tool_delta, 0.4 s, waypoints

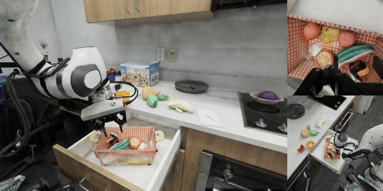R -129 357 494, 16 98 10, -97 18 -19, 63. Camera 556, 0 36 93, 100 1 0

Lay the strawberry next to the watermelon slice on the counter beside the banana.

R511498633497508494499
